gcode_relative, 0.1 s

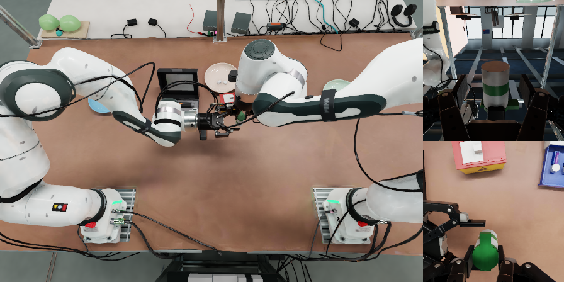R 339 -72 223, 0 0 -100, -2 -100 0, 35. L 336 -63 183, -1 -100 0, 100 -1 1, 69. Camera -11 32 940, 33 2 -95, -1 -100 -3

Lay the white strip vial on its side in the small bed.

T1 G91 G1 X0.0 Y0.0 Z0.0 A0.0 B0.0 C0.0 S0.2
T2 G91 G1 X-0.5 Y0.2 Z-0.9 A0.3 B-0.5 C0.0 S64.0
